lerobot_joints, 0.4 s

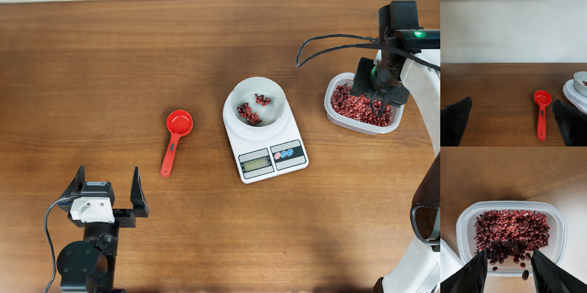R joints 0 113 94 -59 3 18, 428 -260 115, 20 -5 -98, -32 -95 -2, 44. L joints -2 1 2 -6 -1 1, 243 244 180, 99 0 -11, 0 -100 1, 95. Camera 31 35 904, 34 1 -94, -1 -100 -2
{"right_j1.pos": -0.4, "right_j2.pos": 113.1, "right_j3.pos": 93.5, "right_j4.pos": -59.0, "right_j5.pos": 2.8, "right_j6.pos": 18.4, "right_grip.pos": 47, "left_j1.pos": -1.5, "left_j2.pos": 0.7, "left_j3.pos": 1.7, "left_j4.pos": -6.4, "left_j5.pos": -1.2, "left_j6.pos": 1.2, "left_grip.pos": 100}

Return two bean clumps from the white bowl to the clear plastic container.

{"right_j1.pos": -0.3, "right_j2.pos": 113.0, "right_j3.pos": 93.0, "right_j4.pos": -58.4, "right_j5.pos": 4.0, "right_j6.pos": 17.0, "right_grip.pos": 45, "left_j1.pos": -1.5, "left_j2.pos": 0.7, "left_j3.pos": 1.7, "left_j4.pos": -6.4, "left_j5.pos": -1.2, "left_j6.pos": 1.2, "left_grip.pos": 100}
